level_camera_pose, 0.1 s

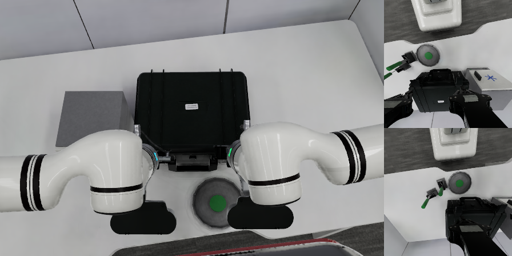R 85 651 251, -1 90 43, -100 0 -1, 0. L -85 653 243, -1 91 42, -100 0 -2, 0. Camera 827, 0 91 42, 100 0 0
R521663313499590543400500499000 L479663311499591542400500498000

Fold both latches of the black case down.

R522663312500590543400500499000 L479663311500591542400500499000
